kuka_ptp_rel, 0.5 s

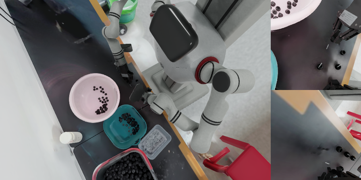R joints 14 88 -131 -96 -102 -50 -12, 220 -75 42, 3 62 -79, -62 63 47, 15. L joints -28 -98 137 107 126 69 -187, 181 40 47, -5 -39 -92, -85 -46 25, 0. Camera 346 219 1046, -13 -22 -97, -86 50 0

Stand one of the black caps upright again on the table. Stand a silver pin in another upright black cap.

R: PTP_REL {A1 -2.82, A2 0.42, A3 3.45, A4 5.93, A5 9.22, A6 -1.97, A7 5.87}
R: GRIP(8.9)
L: PTP_REL {A1 3.46, A2 2.15, A3 -0.43, A4 -4.97, A5 -10.36, A6 -9.87, A7 18.89}
L: GRIP(0.0)
